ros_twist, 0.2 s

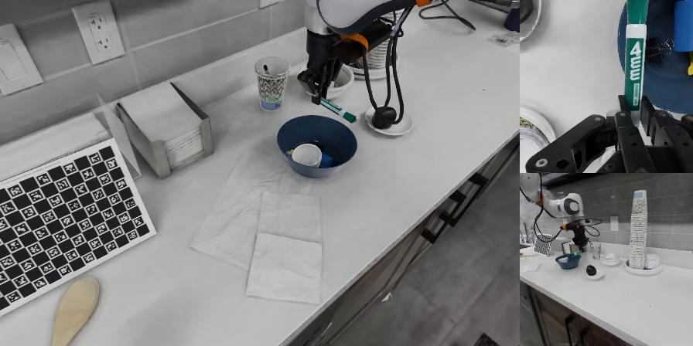R 698 72 112, -2 -5 -100, -10 99 -4, 16. Camera 258 602 592, 52 -42 -74, -62 -78 1

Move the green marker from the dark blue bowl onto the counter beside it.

twist: {linear: {x: 0.061, y: -0.114, z: -0.045}, angular: {x: 0.08, y: 0.08, z: -0.28}}
gripper: {position: 0.000}
